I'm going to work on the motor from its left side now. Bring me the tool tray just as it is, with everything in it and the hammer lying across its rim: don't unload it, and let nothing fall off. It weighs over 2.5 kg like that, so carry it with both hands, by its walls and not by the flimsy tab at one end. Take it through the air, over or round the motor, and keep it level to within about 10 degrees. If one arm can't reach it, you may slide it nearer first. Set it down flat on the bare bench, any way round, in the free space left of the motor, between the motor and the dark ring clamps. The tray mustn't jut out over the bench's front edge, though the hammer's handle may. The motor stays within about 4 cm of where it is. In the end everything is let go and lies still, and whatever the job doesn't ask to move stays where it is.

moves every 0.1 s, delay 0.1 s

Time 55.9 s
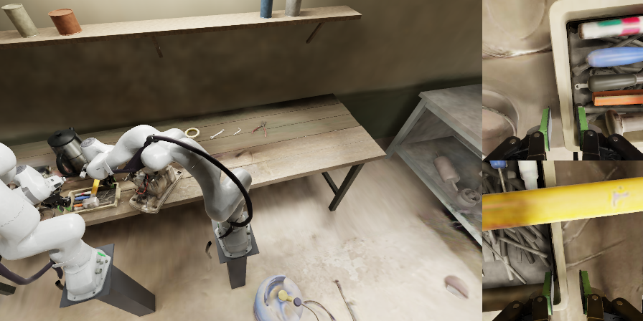C548 R309778448490600501483497598032e423669415 L261779406501600502599499517031e308624349

R508464492 L508455491
R511458491499499497500 L508448489499497499500
R512461490498499496500 L508450487499496500500
R513466489498499496500 L508454486499496500500
R512478488497499497500 L508465485498496501500
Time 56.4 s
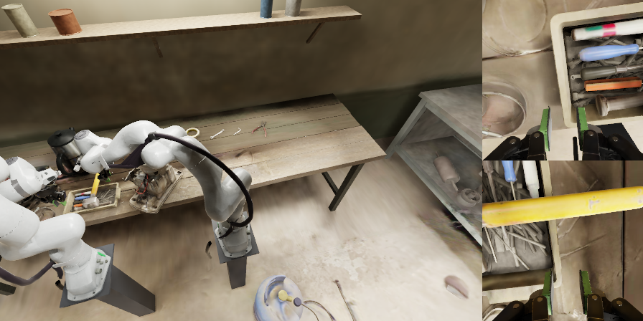C548 R308763449490599503482495598033e425664414 L261765408502600502599497515031e313623337

R511486488497499497500 L507474485498496501500
R511496488497499497500 L506485486497496501500
R511501488497499497500 L506492485496496501500
R511503488497499497500 L506495485496496501500
R511503488497499497500 L505496485496496501500
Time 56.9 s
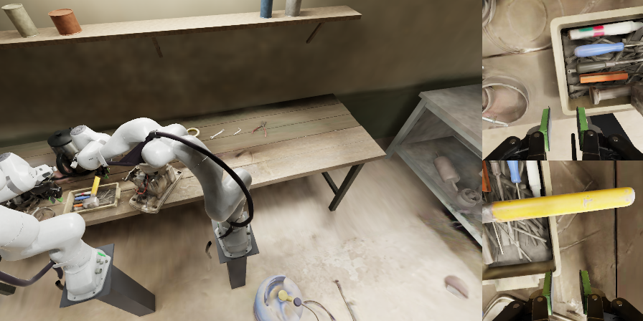C548 R309759449490599503482495598033e426662413 L262759408503600504599497515031e316623329

R511503488497499497500 L505496485496496501500
R511503488497499497500 L505496485496496501500
R509503489497499497500 L505496488497496501500
R508502491497499498500 L504496492499497501500
R506501494 L504498495
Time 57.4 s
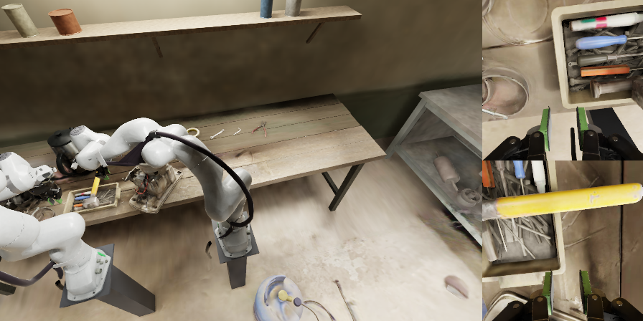C548 R310760447493600501482497598033e426662413 L262758405502600500598498518031e317623328

R504500497 L503500497
R503499499 L502501498
R502499500
hold
L499501502
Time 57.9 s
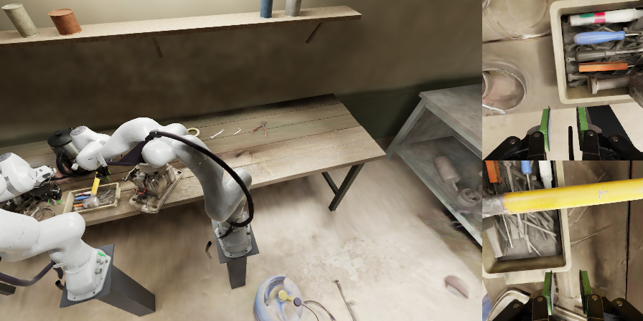C548 R311759446493600500482499598032e426661413 L264758404502600501598498519031e319623326

L499501502
L499501502
L499501502
L499501502
L499501502
L499501502
L499501502
L499501502
L499501502
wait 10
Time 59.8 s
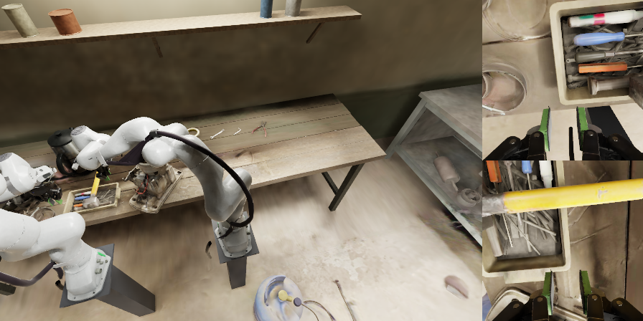C548 R311759446493600500481499598032e427660413 L264758404502600501598498518031e318623326

hold
hold
hold
hold
hold
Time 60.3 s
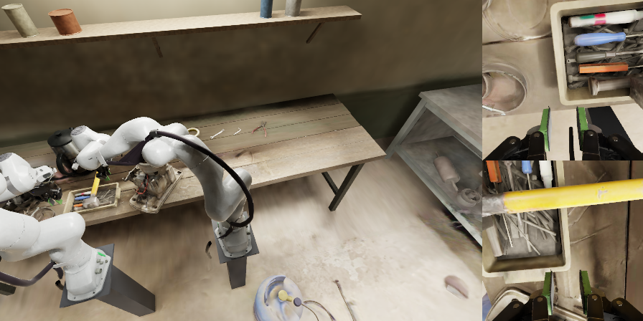C548 R311759446493600500481499598032e427660413 L263758404502600501598498518031e318623327

done
